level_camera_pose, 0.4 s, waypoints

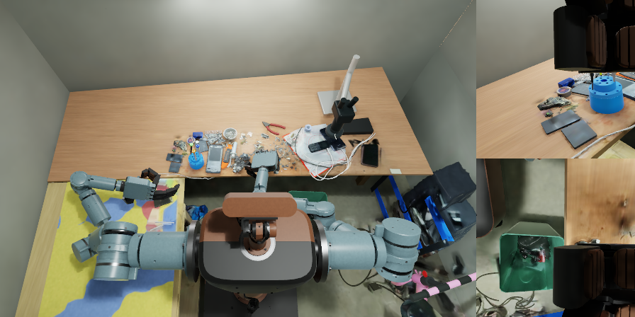R 97 1226 633, 16 95 -28, -54 -16 -83, 99, tips -75 -60 117, -110 -180 110, -77 -178 113, -14 -82 62, 5 -92 53. L -387 1127 548, -3 35 94, 100 1 3, 147, tips -81 47 121, -118 210 87, -92 222 82, -12 82 61, 8 92 53. Camera 1255, -1 87 50, 100 2 0
R524807408516595472446484417099t500500500i500500500m500500500r500500500l500500500 L403782387497535594600501503147t500500500i500500500m500500500r500500500l500500500

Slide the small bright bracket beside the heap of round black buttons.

R524807402516595471446484417096t500501500i500499500
